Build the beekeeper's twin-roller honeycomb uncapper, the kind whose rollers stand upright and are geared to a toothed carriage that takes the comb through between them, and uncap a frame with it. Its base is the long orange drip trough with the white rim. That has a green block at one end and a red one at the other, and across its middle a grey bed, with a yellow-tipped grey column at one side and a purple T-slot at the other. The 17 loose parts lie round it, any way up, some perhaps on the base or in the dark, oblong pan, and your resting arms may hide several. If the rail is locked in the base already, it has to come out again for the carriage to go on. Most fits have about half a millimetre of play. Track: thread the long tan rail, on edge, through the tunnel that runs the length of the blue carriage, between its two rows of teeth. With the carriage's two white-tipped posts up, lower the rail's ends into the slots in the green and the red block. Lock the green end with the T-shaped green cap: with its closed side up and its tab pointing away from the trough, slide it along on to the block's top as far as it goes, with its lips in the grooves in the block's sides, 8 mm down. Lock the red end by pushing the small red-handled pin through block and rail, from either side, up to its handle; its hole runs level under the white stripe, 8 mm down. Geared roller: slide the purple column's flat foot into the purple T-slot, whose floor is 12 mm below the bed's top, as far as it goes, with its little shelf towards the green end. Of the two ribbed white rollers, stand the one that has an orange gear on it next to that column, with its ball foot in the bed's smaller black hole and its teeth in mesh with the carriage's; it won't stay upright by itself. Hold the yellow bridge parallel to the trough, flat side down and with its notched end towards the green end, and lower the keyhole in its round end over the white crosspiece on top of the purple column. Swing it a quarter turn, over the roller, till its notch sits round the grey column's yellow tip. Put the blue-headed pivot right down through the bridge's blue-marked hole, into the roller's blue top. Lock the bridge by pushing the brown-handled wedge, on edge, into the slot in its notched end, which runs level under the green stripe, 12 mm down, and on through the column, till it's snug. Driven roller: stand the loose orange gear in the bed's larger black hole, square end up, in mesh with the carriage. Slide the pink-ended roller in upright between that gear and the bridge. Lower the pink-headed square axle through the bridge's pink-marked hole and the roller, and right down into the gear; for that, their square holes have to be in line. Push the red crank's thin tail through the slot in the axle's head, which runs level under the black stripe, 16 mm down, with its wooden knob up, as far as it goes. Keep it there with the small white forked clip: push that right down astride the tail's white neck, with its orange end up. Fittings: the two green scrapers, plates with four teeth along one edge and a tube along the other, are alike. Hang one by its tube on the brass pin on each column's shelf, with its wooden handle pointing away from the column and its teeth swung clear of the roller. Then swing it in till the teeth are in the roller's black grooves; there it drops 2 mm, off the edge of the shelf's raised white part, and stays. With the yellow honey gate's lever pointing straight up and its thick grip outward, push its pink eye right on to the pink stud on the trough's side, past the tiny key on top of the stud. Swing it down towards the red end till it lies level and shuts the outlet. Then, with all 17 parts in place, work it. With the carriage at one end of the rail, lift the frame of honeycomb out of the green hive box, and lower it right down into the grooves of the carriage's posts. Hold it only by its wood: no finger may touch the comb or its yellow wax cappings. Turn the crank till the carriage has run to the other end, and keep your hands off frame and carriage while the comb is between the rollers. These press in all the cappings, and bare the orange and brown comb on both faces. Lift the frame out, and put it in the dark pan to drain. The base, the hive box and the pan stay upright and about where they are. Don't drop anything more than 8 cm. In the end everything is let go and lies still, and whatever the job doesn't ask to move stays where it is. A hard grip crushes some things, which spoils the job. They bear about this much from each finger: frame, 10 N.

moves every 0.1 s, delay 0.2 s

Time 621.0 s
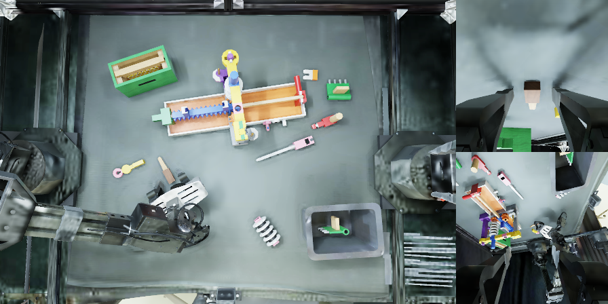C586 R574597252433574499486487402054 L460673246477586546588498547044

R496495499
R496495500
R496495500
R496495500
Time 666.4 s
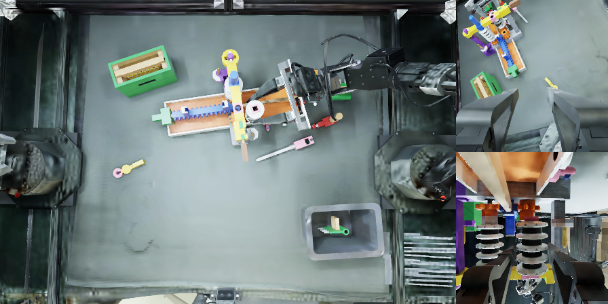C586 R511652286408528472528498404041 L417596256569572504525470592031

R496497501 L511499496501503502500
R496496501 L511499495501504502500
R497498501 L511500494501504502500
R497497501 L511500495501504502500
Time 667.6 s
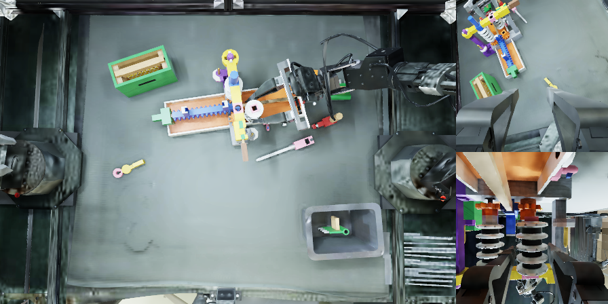C586 R511652287408528472528499404041 L417596255569572504525471592031

R498497501 L511500496502504502500
R498498501 L511499494501504502500
R498498501 L511500494501504502500
R498498501 L511500494501504502500
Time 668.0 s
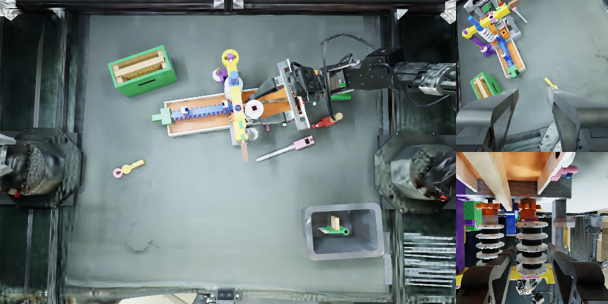C586 R511652287408528472528499404041 L417596256569572504525471592031

R498498501 L511500494501504502500
R498497501 L511499494501504502500
R498498501 L511499494501504502500
L511500494501505502500
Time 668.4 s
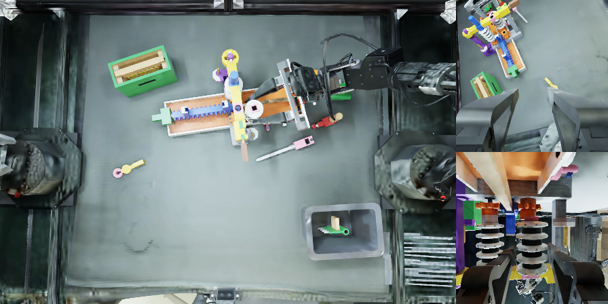C586 R511651287408528472529499404041 L417596256569572505524471593031

L511500494501505502500
L511500495501504502500
L511499496501503502500
L511500495501504502500
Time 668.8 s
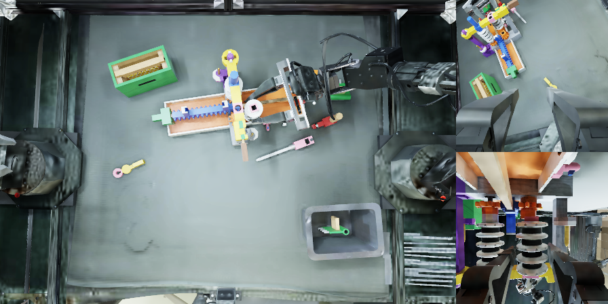C586 R510651287408527472529499404041 L417596256569572504525471592031

L511500494501504502500
L511499494501504502500
L511499494501505502500
L511500494502505502500
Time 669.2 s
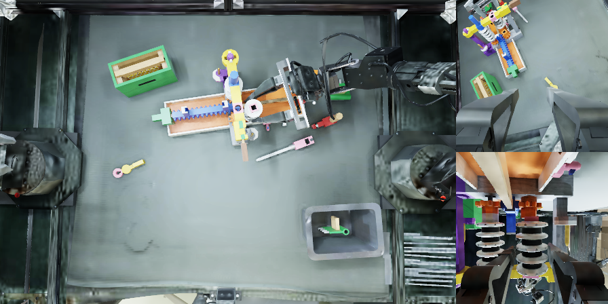C586 R510651287408527472529499404041 L417596256569572505524471593031

L511500496501504502500
L511499495501504502500
L511499496501503502500
L512499495501504502500
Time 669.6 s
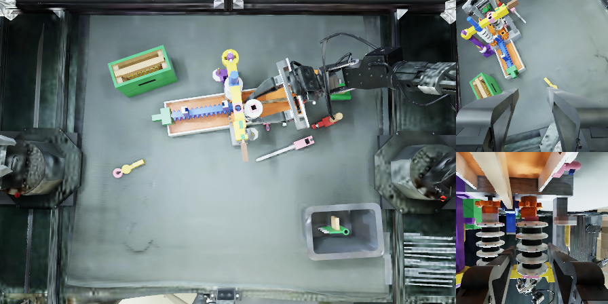C586 R510651287408527472529499404041 L417597255569572504525471592031

L512499494501504502500
L511499494501504501500
L511499494501505501500
L511499494501505502500
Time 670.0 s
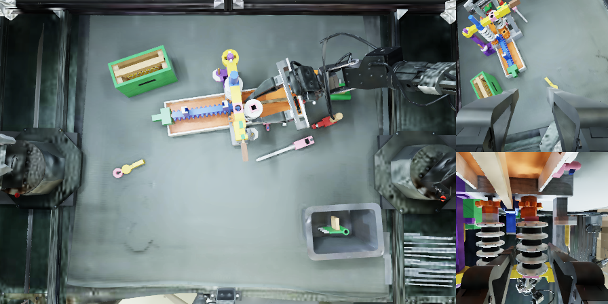C586 R510651287408527472529499404041 L417596256569572505524471593031

L511499495501503502500
L511499496501503502500
L511500494502505502500
L511500495502504502500
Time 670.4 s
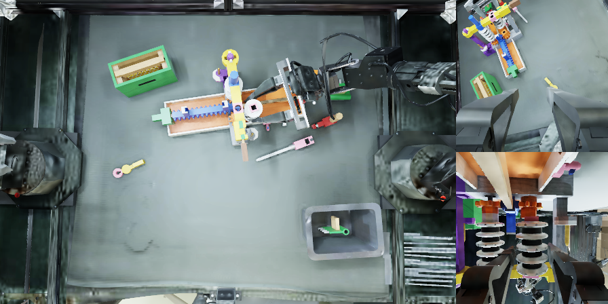C586 R510651287408527472529499404041 L417596255569572504524471592031

L511499494501504502500
L511500494501505502500
L511500494501504502500
L511500496501503502500
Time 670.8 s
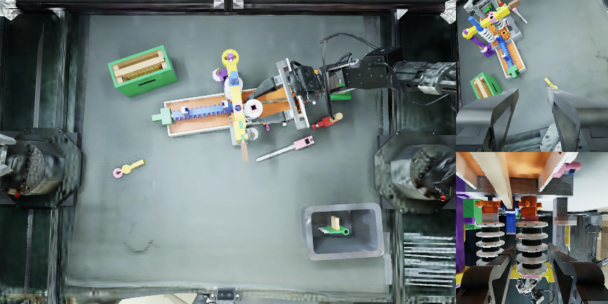C586 R510651287408527472529499404041 L417596255569572504525471592031

L511499494501504502500
L511499494501504502500
R498500499 L511500494501505502500
R495500499 L511500494501505502500
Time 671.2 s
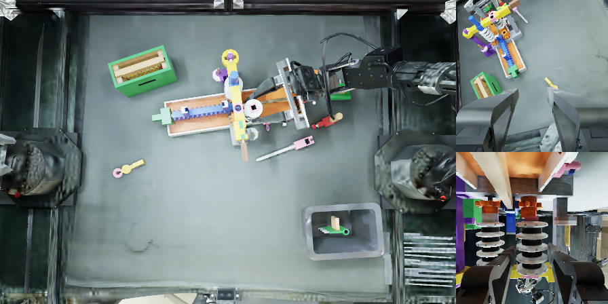C586 R510651287408527472529499404041 L417596256569572505524471593031

R494500499499501499490 L511500495501503502500
R494501500 L511500496501503502500
R496500500 L511500494501505502500
R498501501 L511500494501504502500
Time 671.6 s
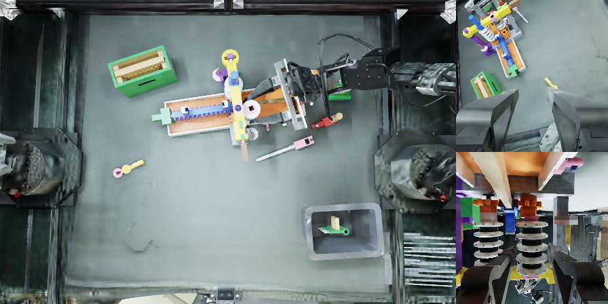C586 R508651286408527472529498404041 L417596256569572504524471592031

L511500495501503502500
L511500495502504502500
L511499494502505502500
L511500494501505502500
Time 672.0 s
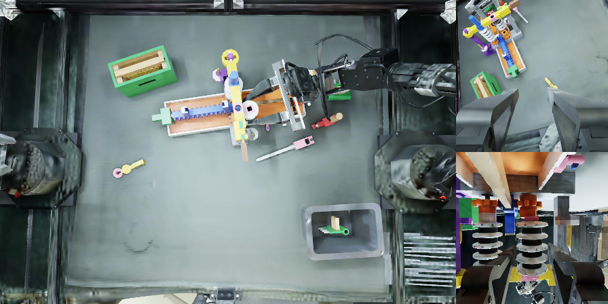C586 R508651286408527472529498404041 L417596256569572505524471593031

L511500494501504502500
L511500496501503502500
L511499494501504502500
L511500494501504502500
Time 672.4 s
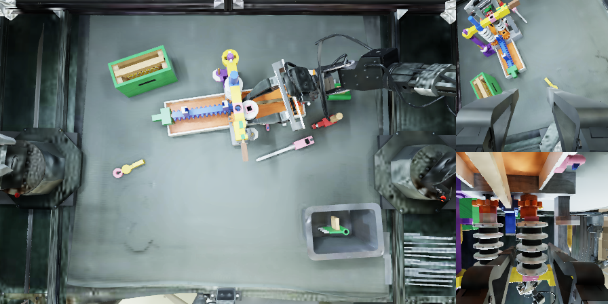C586 R508651286408527472528498404041 L417596256569572505524471592031

L511500494501504502500
L511500494501505502500
L511500494501504502500
L511500495501503502500
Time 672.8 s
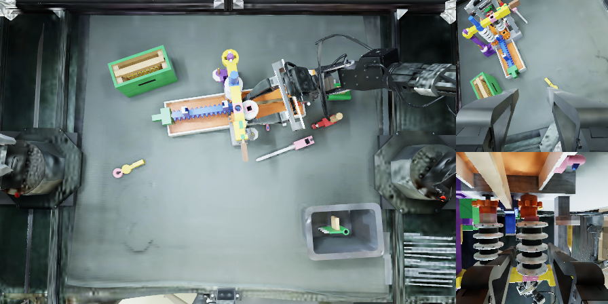C586 R508651286408527472528498404041 L417596255569572504525471592031

L511500495501504502500
L511499494502505502500
L511499495501504502500
L511500495501504502500
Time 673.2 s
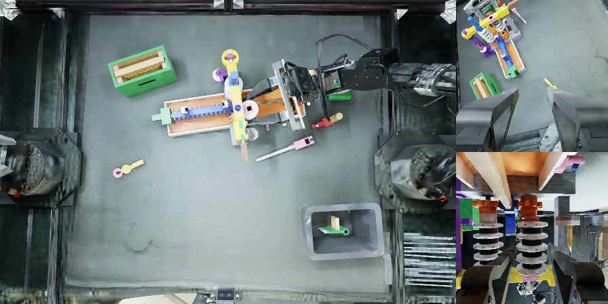C586 R508651286408527472528498404041 L417596255569572504525471592031

L511500495501504502500
L511500496501503502500
L511500495501504502500
L511500495501504502500
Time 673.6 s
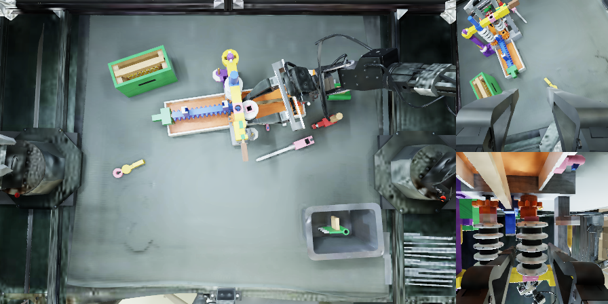C586 R508651286408527472528498404041 L417596255569572504525471592031

L511500495502504502500
L511499496502504502500
L511500494501505502500
L511500494501504502500
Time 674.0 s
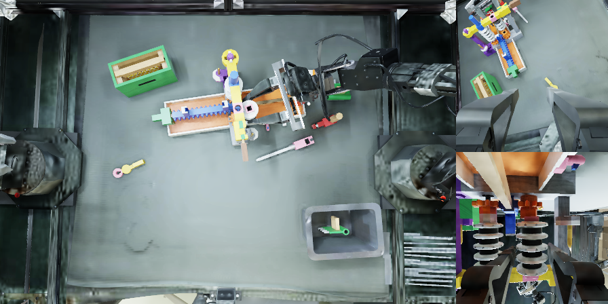C586 R508651286408527472528498404041 L417596256569572504525470592031

R498499500 L511500496501503502500
R497500500 L511500495501504502500
R495500499 L511500494501504502500
R494499500 L511499495501504502500
